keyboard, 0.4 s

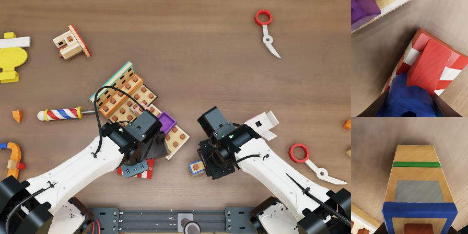R 93 848 121, -25 97 -9, 35 1 -94, 31. L -110 851 132, 0 100 0, 36 0 -93, 37. Camera 896, 1 96 29, 100 -1 0

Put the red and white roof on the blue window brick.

R> a2 r30 w2 q1 x16 L> a5 r33 s2 q1 x16
